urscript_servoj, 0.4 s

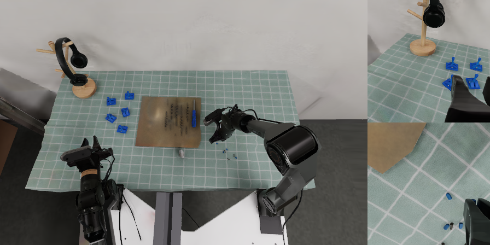R joints 32 104 -49 5 34 -10, 252 -138 52, 2 3 -100, 60 -80 -1, 4. L joints 17 1 -1 1 21 0, 169 355 206, 90 31 -31, 32 -95 -2, 26. Camera -39 16 910, 38 1 -92, 3 -100 0
servoj([0.5623, 1.8108, -0.8495, 0.0816, 0.5936, -0.1663]) # right
rq_move(244) # right
servoj([0.3038, 0.0152, -0.0145, 0.0107, 0.3595, -0.0074]) # left
rq_move(188) # left

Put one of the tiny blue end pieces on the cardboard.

servoj([0.7292, 1.9057, -1.0297, 0.1043, 0.6560, 0.1272]) # right
rq_move(254) # right
